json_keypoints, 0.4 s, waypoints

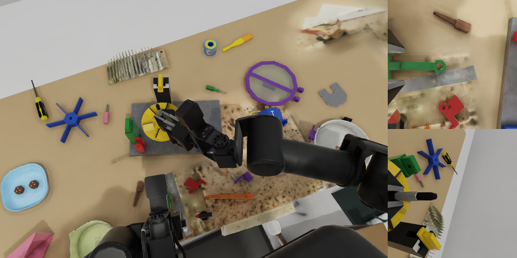R 464 7 170, 80 46 -38, 50 -87 1, 13. L 223 92 72, 25 -6 -97, -23 -97 0, 36. Camera 167 39 822, 33 -14 -93, -38 -92 0
{"right": {"points": [368.0, -48.7, 216.1, 455.8, 21.1, 170.2, 472.4, -7.6, 170.4]}, "left": {"points": [192.8, 99.2, 188.4, 216.2, 64.4, 72.5, 229.0, 118.9, 72.3]}}

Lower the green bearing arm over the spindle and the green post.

{"right": {"points": [368.1, -48.8, 216.0, 459.1, 15.2, 170.0, 469.2, -2.1, 170.1]}, "left": {"points": [205.3, 96.4, 134.7, 229.7, 61.7, 19.0, 242.6, 116.0, 18.9]}}
